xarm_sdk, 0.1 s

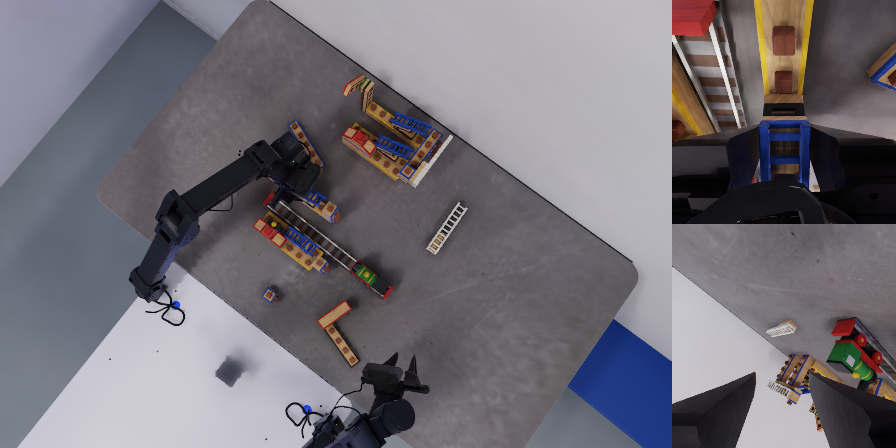R 272 -331 183, 81 12 -57, -47 72 -51, 44. L 455 133 59, 2 -50 -86, 100 3 1, 31. Camera 296 -116 1526, 10 9 -99, 61 -79 -1
right.set_servo_cartesian([271.6, -331.1, 183.1, -138.2, 40.2, -117.1])
right.set_gripper_position(425)
left.set_servo_cartesian([455.3, 132.8, 59.4, 179.5, 30.3, 91.7])
left.set_gripper_position(302)

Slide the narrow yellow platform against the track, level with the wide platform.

right.set_servo_cartesian([271.7, -331.0, 183.0, -138.3, 40.2, -117.2])
left.set_servo_cartesian([455.4, 124.7, 60.5, 179.0, 30.8, 90.9])
left.set_gripper_position(0)
